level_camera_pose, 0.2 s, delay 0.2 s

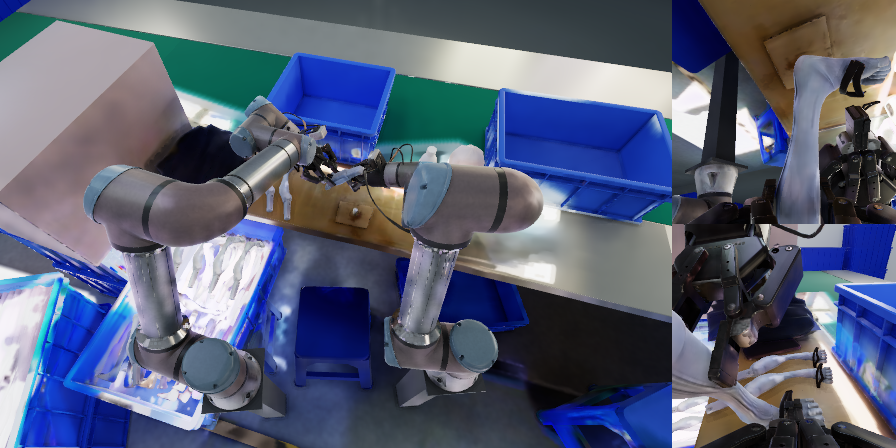R 13 900 760, -81 45 37, 42 0 91, 0. L -10 845 700, 73 57 -38, 53 -12 84, 36. Camera 1066, -1 85 53, 100 1 0
R503725440419545537542500591000 L497711425573557462553488584036

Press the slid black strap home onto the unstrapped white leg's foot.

R502724441419544538541499591000 L497711425573557462553488584020
